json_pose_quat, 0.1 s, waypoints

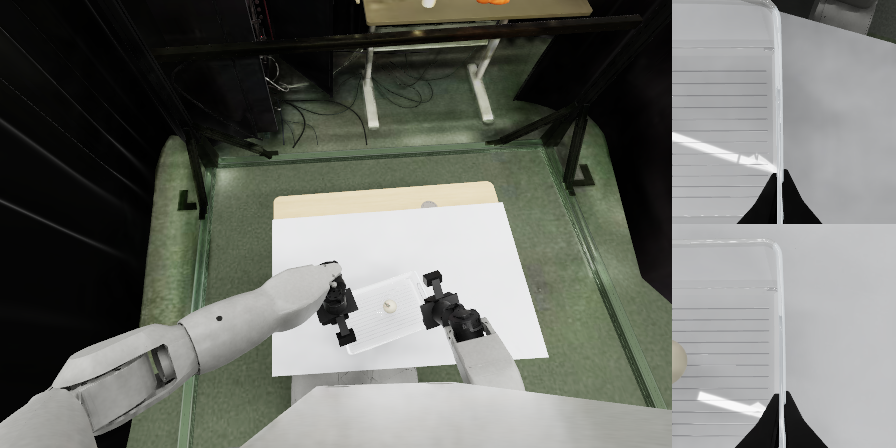R 321 -195 100, 44 14 -89, 29 -96 -1, 3. L 280 56 103, -30 -8 -95, -29 96 1, 3. Base. Camera 159 56 1043, 40 0 -92, -3 -100 -1
{"right": {"position": [0.321, -0.195, 0.100], "rotation": [0.038, -0.961, -0.141, -0.236], "gripper": 0.003}, "left": {"position": [0.280, 0.056, 0.103], "rotation": [0.156, 0.145, -0.977, 0.017], "gripper": 0.003}, "base": [0.000, 0.000, 0.000]}

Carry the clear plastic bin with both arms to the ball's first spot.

{"right": {"position": [0.308, -0.202, 0.100], "rotation": [0.033, -0.964, -0.118, -0.234], "gripper": 0.000}, "left": {"position": [0.279, 0.051, 0.103], "rotation": [0.159, 0.121, -0.980, 0.013], "gripper": 0.000}}
